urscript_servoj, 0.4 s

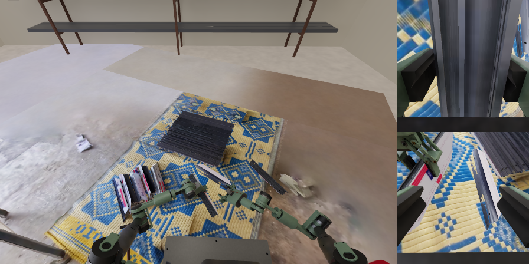R joints 135 -73 -130 -102 27 69 15, 511 -64 264, 61 47 -64, 72 -67 20, 73. L joints 41 87 -35 -69 -40 68 -97, 547 85 131, 23 -29 -93, 49 -79 37, 52. Camera -43 76 1418, 70 3 -72, 4 -100 -1
servoj([2.3552, -1.2713, -2.2632, -1.7724, 0.4732, 1.1969, 0.2637]) # right
rq_move(9) # right
servoj([0.7073, 1.5245, -0.6099, -1.2022, -0.7066, 1.1813, -1.6916]) # left
rq_move(81) # left

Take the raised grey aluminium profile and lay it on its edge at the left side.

rq_move(0) # right
servoj([0.8151, 1.3193, -0.5816, -1.2832, -0.9415, 1.0679, -1.2914]) # left
rq_move(221) # left
